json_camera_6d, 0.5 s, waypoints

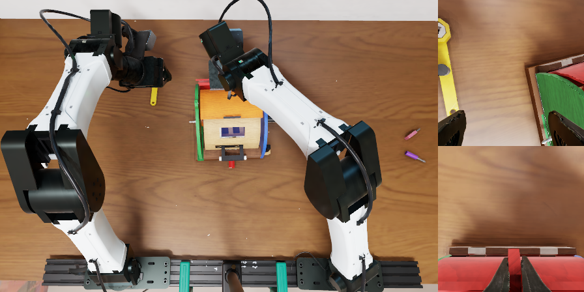R 26 -193 763, -2 -29 96, 100 -4 1, 8. L -156 -177 757, 42 -6 91, 91 6 -41, 60. Camera 786, 0 -32 -95
{"right": {"position": [0.026, -0.193, 0.763], "rotation": [-0.037, -0.957, -0.289, 0.999, -0.042, 0.012], "gripper": 0.008}, "left": {"position": [-0.156, -0.177, 0.757], "rotation": [0.026, -0.996, -0.080, 0.909, 0.057, -0.413], "gripper": 0.060}}

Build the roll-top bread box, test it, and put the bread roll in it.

{"right": {"position": [0.024, -0.189, 0.764], "rotation": [-0.034, -0.940, -0.340, 0.999, -0.042, 0.015], "gripper": 0.000}, "left": {"position": [-0.156, -0.177, 0.757], "rotation": [0.026, -0.996, -0.080, 0.909, 0.057, -0.413], "gripper": 0.060}}
